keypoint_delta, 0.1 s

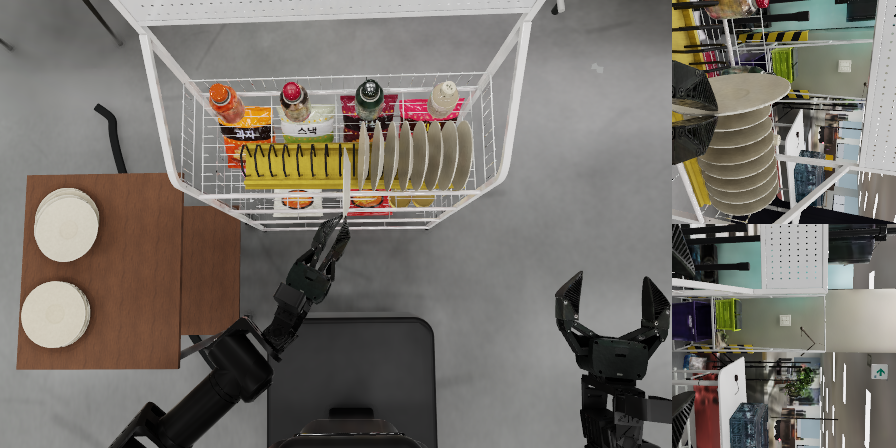R 400 733 10, 9 1 100, 100 0 -9, 94. L -23 930 96, 45 18 87, 89 -8 -44, 3. Camera 1097, -4 99 10, 100 4 0

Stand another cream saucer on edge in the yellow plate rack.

R500500500 L501514528495503502503502498
